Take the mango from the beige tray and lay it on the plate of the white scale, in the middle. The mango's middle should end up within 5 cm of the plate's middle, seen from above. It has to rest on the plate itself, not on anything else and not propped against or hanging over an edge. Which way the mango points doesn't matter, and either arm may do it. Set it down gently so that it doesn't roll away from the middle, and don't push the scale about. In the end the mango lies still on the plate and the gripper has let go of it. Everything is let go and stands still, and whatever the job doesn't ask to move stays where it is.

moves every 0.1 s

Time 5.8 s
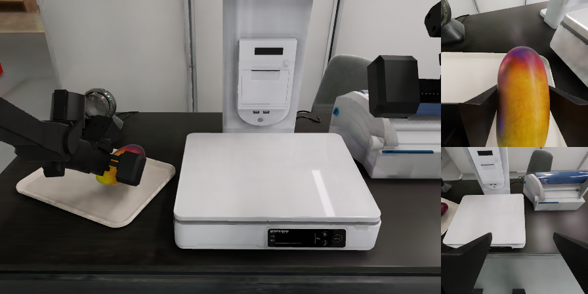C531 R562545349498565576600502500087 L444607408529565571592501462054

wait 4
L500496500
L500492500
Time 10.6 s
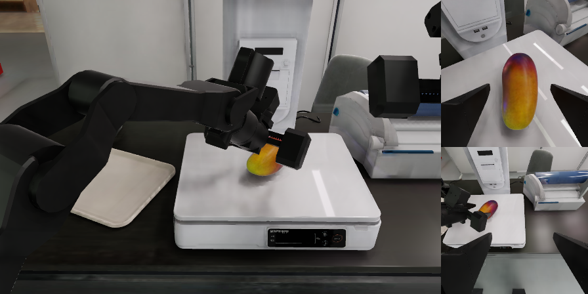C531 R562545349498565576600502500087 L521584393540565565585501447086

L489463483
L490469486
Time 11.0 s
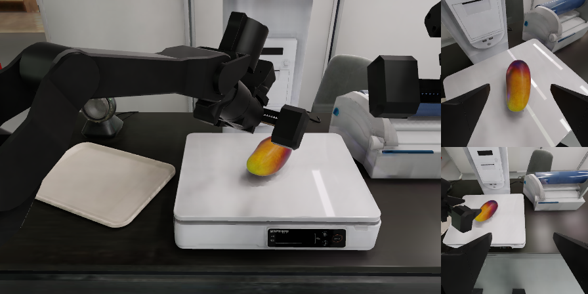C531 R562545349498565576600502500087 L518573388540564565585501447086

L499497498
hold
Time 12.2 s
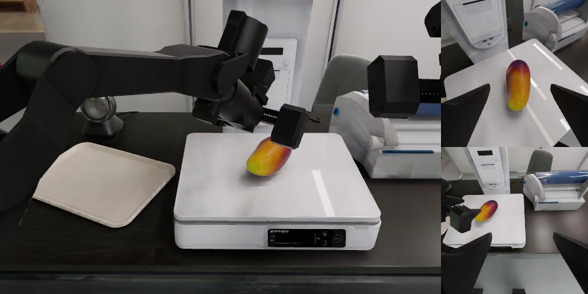C531 R562545349498565576600502500087 L518572388540564565585501447086

hold
hold
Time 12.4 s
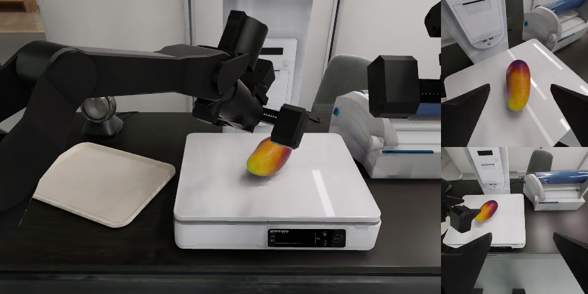C531 R562545349498565576600502500087 L518572388540564565585501447086

done
